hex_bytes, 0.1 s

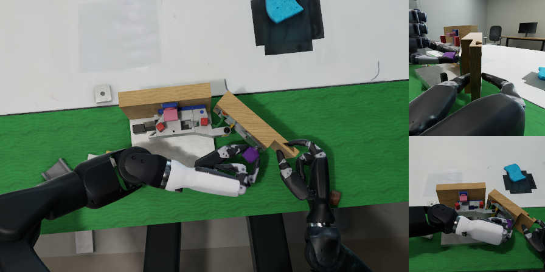R 155 1124 123, -80 -4 60, 61 -1 80, 14, tips 6 100 171, 8 133 184, -6 94 121, -25 98 124, -43 98 120. L 90 1105 107, 64 30 71, 72 10 -69, 25, tips 5 115 163, 5 165 168, 14 113 108, 34 116 106, 51 119 104. Camera 1218, 0 99 13, 100 0 0

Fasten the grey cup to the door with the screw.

80D8167F97FC8287F9FFF8008008008008008008008008008008008008008008008057FF80D7FF7FD81AFFF800800800800800800800800800800800800800800800
